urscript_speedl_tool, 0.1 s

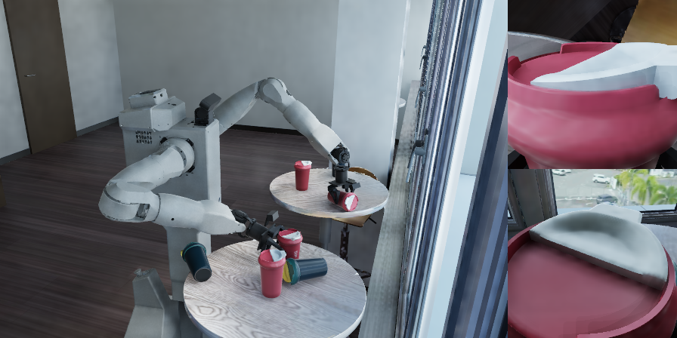R 118 788 1358, 85 25 -47, -48 -2 -88, 79. L 408 838 1881, 10 99 -7, -87 5 -49, 73. Base. Head 0 32. Camera 871, 0 34 94, 100 0 0

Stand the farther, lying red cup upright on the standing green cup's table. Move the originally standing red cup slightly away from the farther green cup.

speedl(in_tool([0.000, 0.000, 0.000, 0.02, -0.03, -0.02]), a=5) # right
rq_move(92) # right
speedl(in_tool([0.000, -0.001, -0.105, -0.13, 0.40, 0.10]), a=5) # left
rq_move(91) # left
set_base([0.000, 0.000, 0.00])
set_head([0.00, 0.00])
